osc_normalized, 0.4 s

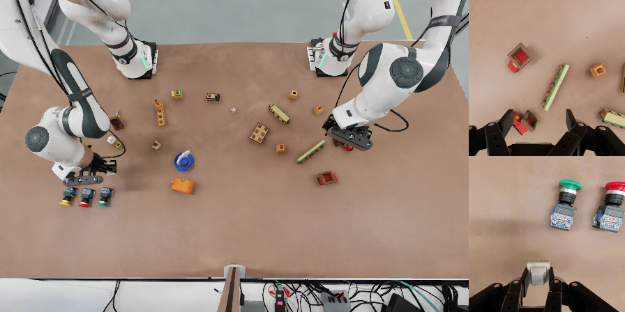R 583 -525 62, -2 0 -100, 11 -99 0, 31. L 502 390 204, 0 0 -100, -48 -88 0, 78. Camera 826 28 928, -33 -2 -94, 0 100 -2

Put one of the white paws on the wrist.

[0.002, 0.003, 0.002, 0.000, 0.000, 0.000, 1.00, 0.000, 0.000, 0.000, 0.000, 0.000, 0.000, -0.74]
